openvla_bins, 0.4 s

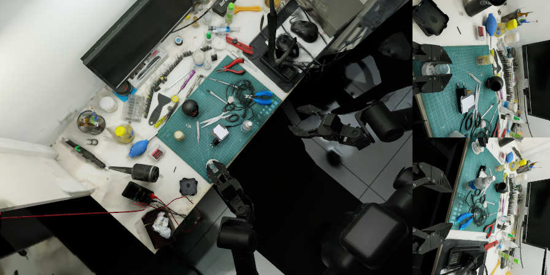R 340 -72 1315, -67 -26 69, 44 -89 9, 69. L 25 116 1369, -47 -57 67, 81 -59 7, 22. Camera 1434, 0 -10 -99

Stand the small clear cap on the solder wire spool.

128 128 128 128 128 128 165 128 128 128 128 129 128 133
